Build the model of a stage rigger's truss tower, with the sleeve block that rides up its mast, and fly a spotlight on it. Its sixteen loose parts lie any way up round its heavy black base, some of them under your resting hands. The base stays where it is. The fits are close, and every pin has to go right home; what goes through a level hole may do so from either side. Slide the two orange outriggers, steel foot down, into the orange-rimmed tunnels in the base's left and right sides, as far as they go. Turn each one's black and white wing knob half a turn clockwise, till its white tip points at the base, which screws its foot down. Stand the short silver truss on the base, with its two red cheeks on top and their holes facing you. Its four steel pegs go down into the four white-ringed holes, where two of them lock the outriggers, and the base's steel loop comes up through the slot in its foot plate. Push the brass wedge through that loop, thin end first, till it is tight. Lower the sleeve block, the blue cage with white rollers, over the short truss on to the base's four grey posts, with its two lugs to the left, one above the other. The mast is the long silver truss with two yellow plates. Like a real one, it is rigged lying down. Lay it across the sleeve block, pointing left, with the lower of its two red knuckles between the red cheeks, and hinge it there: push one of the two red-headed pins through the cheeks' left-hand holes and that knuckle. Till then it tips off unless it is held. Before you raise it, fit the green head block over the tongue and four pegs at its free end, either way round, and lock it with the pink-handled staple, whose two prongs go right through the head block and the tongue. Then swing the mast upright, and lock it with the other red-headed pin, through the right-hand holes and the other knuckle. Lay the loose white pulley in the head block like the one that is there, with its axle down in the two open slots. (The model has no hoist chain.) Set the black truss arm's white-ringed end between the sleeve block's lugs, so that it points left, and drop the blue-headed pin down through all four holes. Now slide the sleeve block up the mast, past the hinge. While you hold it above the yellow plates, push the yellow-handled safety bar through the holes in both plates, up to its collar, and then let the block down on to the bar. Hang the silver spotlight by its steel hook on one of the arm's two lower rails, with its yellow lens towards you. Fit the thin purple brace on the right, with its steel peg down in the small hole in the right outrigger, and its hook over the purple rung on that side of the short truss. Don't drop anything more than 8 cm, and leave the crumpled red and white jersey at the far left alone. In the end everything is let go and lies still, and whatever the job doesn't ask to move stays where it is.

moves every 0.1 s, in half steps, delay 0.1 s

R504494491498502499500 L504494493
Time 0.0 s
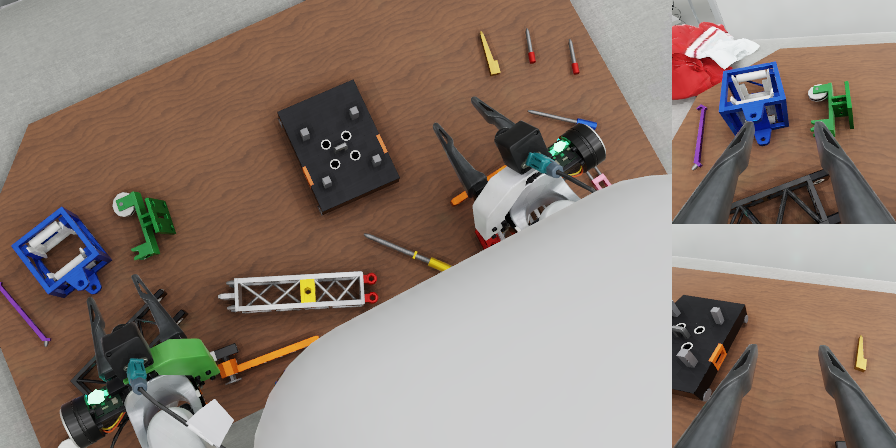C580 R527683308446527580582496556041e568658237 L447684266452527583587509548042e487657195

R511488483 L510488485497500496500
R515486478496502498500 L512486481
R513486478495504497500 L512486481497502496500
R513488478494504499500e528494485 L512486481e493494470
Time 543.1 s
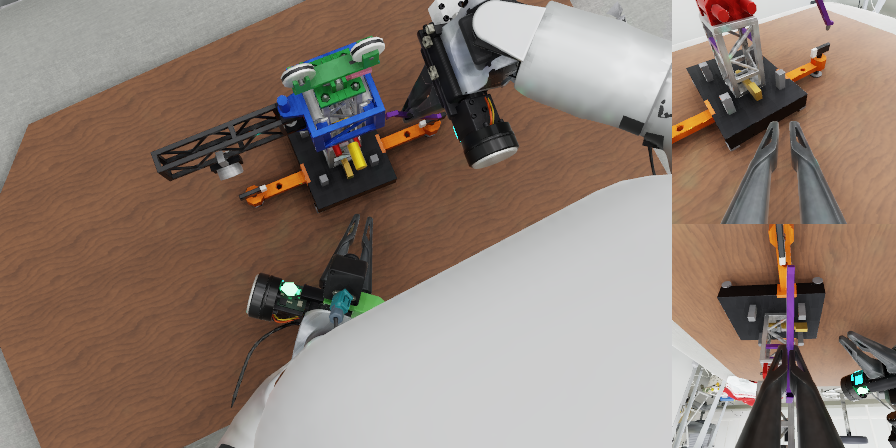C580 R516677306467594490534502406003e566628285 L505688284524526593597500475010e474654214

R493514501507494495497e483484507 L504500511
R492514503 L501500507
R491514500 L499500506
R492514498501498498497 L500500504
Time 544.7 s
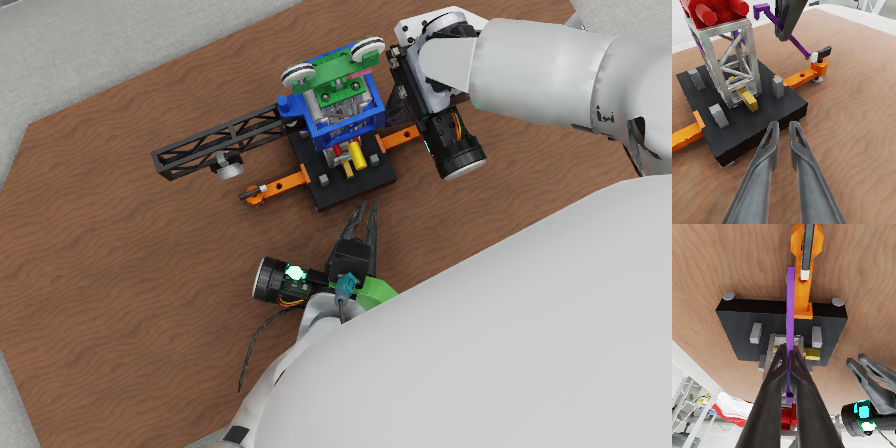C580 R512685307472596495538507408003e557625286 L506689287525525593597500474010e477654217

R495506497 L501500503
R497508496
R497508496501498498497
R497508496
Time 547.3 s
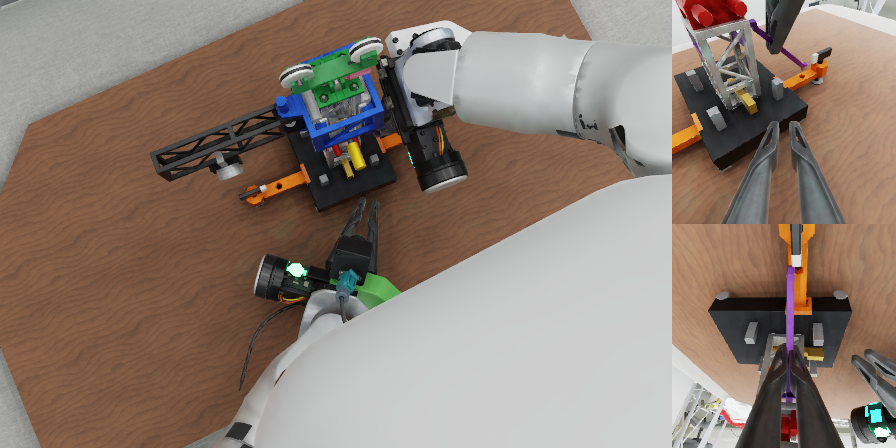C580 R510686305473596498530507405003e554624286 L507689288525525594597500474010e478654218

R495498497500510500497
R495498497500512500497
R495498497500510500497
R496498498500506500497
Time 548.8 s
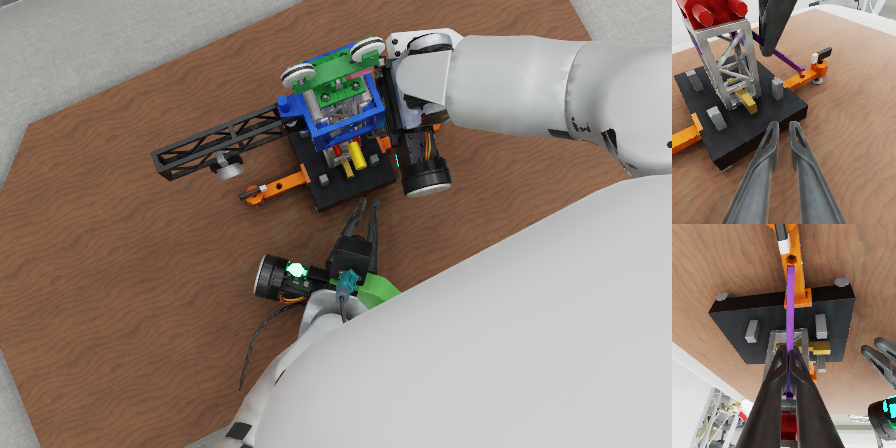C580 R508686305472596500520506402003e553623286 L507689288525525594597500474010e478654218

R503506499
R504508500
R503508499
R503506499
R503506499
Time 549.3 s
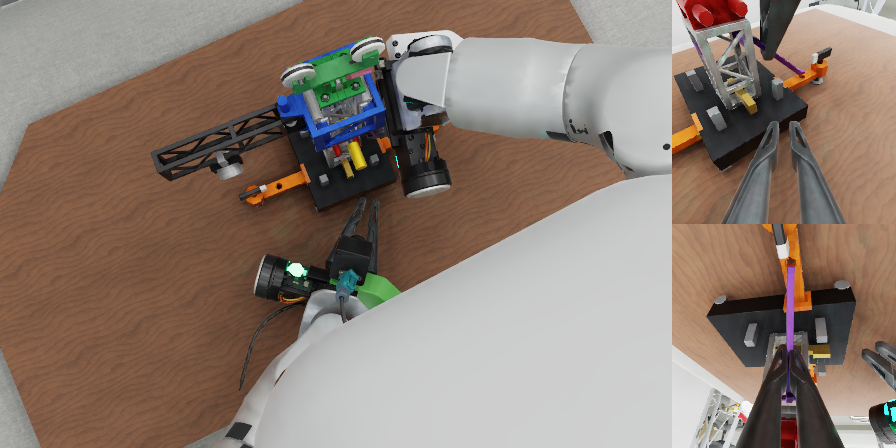C580 R508687305472596500520506402003e552624286 L507689288525525594597500474010e478654218

R503508499
R503508499
R501506498
R501506498
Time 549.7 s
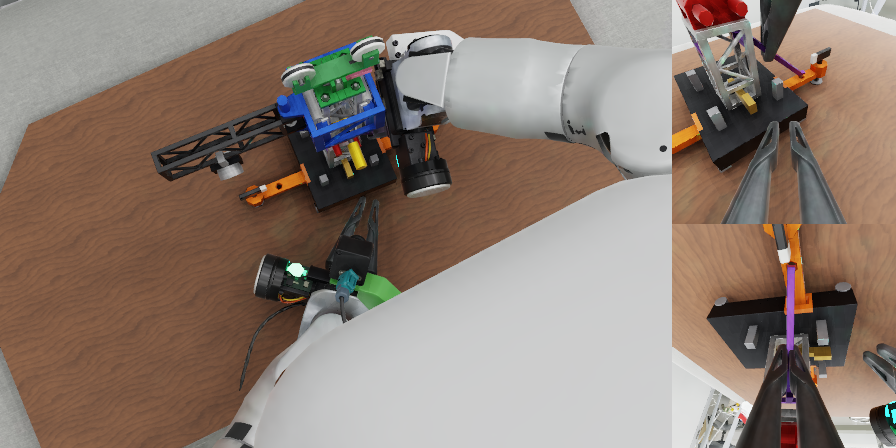C580 R509688305472596500520506402003e552624286 L507689288525525594597500474010e478654218

R503506499
R504504497
R504504497
R504504497
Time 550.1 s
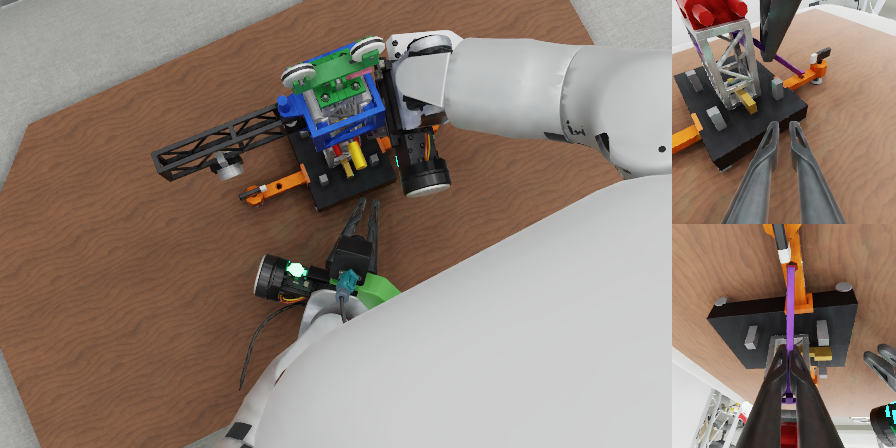C580 R508688305472596500520506402003e552624285 L507689288525525594597500474010e478654218

R503504499
R503506499
R504506497
R504504497
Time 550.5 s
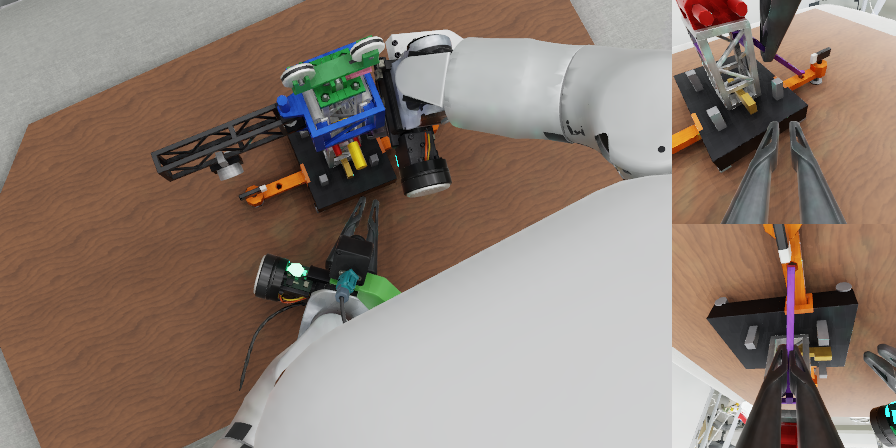C580 R508688305472596500520506402003e552624285 L507689288525525594597500474010e478654218

R504504497
R504504497
R504504497
R504504497
R503504499
R503500499
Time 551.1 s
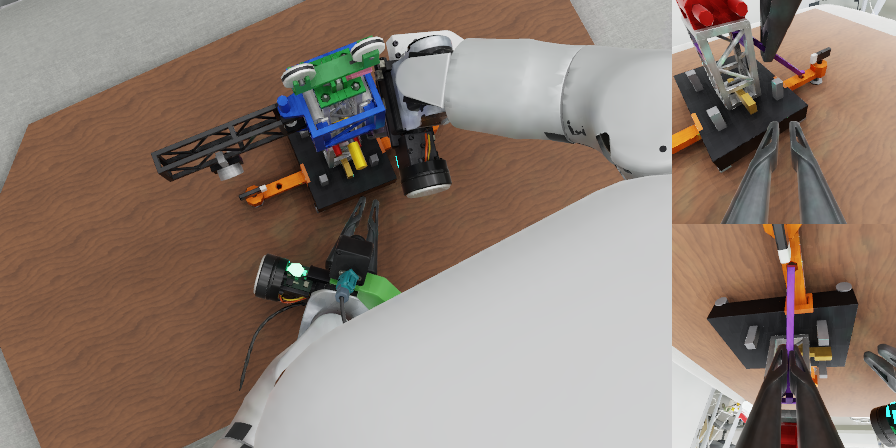C580 R508688305472596500520506402003e552624286 L507689288525525594597500474010e478654218

R504496497
R503494499
R502492501
R502494501
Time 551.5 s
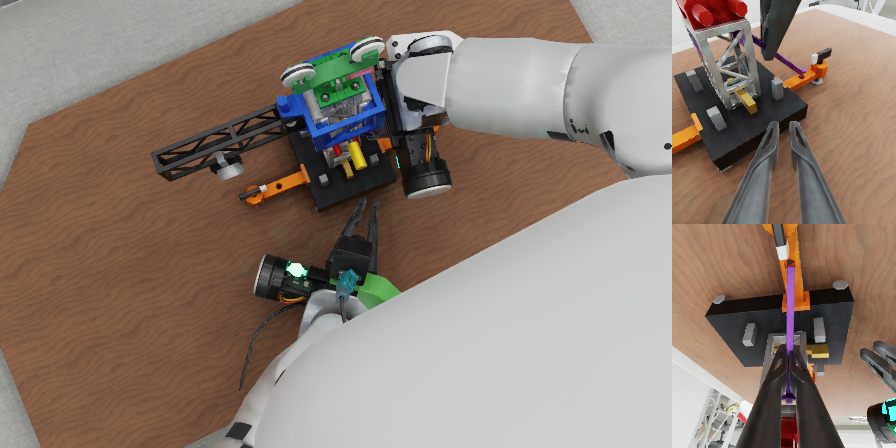C580 R508687304472596499521505402003e553624286 L507689288525525594597500474010e478654218

R503498504
hold
hold
hold
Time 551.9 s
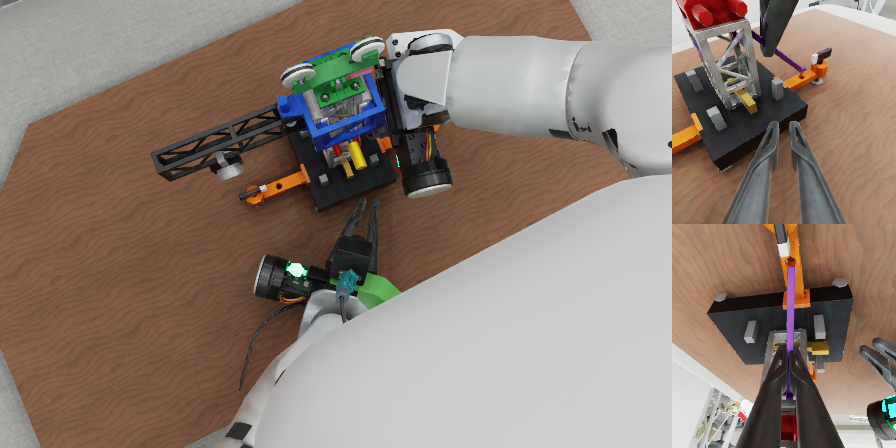C580 R509686305472596500520505402003e553623286 L507689288525525594597500474010e478654218

hold
R502502501
R502504501
R503504499
R501504498
R501504498
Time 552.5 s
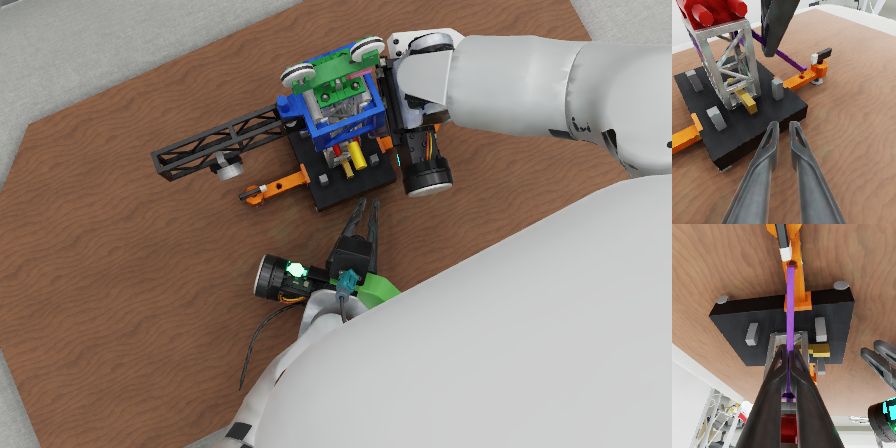C580 R509687305473596500520506402003e553623286 L507689288525525594597500474010e478654218

R500506500
R499506497
R499506497
R499506497
R501506498
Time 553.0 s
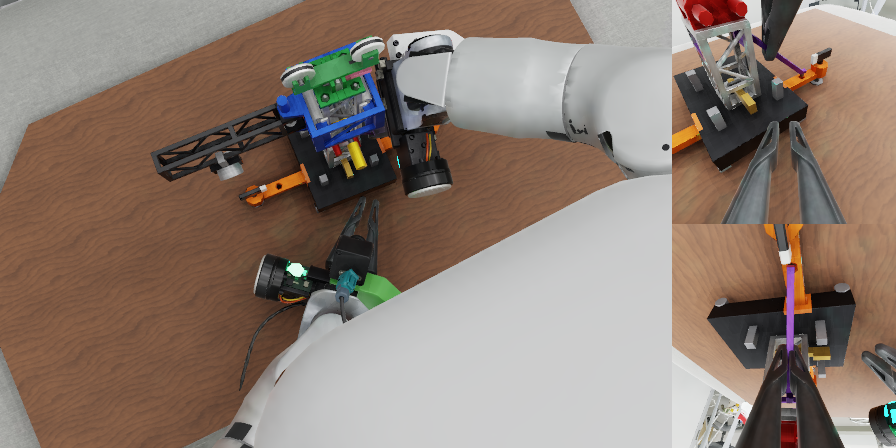C580 R509688305473596500520506402003e552624286 L507689288525525594597500474010e478654218

R501506498
R500506500
R500504500
hold
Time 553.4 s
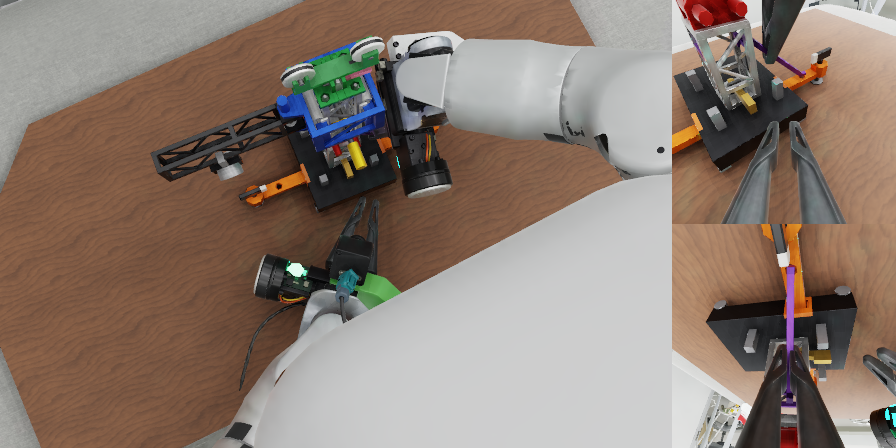C580 R509688305473596500520506402003e552625285 L507689288525525594597500474010e478654218

hold
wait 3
R499500497498500499514
R499500497498500499510
R500500500500500500507
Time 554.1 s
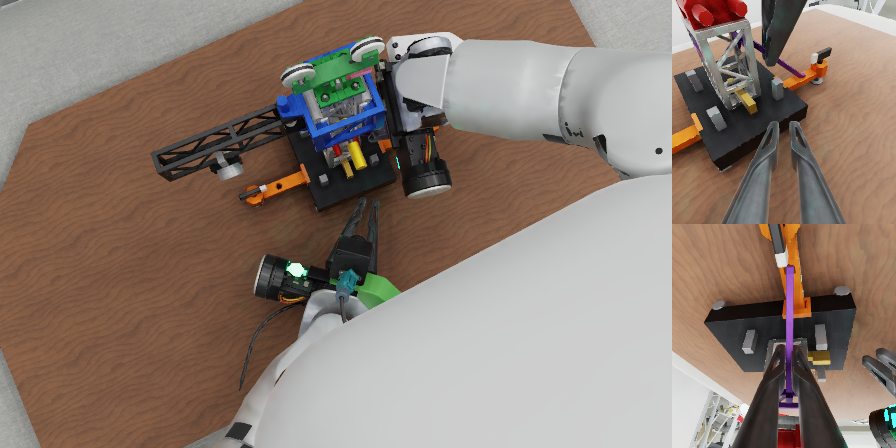C580 R509689305473596499520505402009e552625285 L507689288525525594597500474010e478654218

hold
hold
hold
R503490499
R504482500
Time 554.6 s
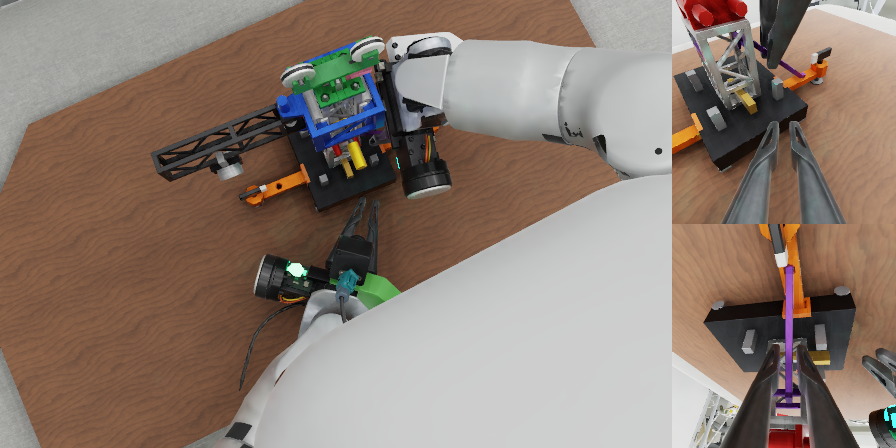C580 R509688304473596499521505402013e552624285 L507689288525525594597500474010e478654218

R507474504
R507470504
R507470504
R504478502
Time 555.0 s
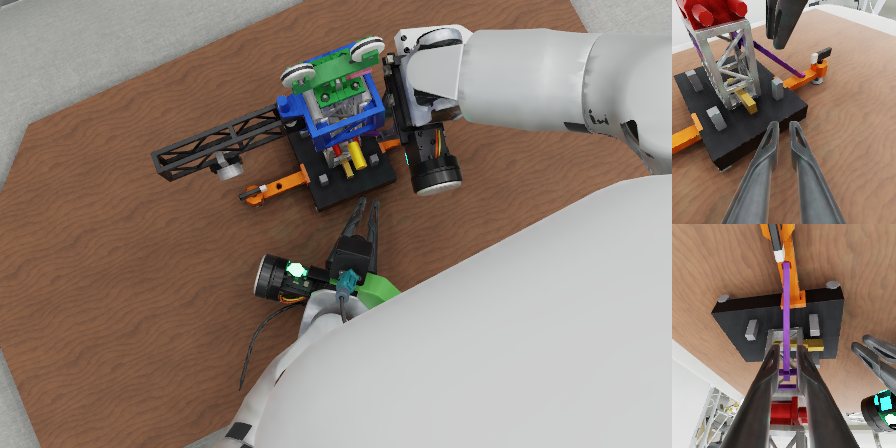C580 R510684304473596499521505402013e555621287 L507689288525525594597500474010e478654218

R501490503
R499496502
hold
hold
R502492501500500500528 L499498493502500501532
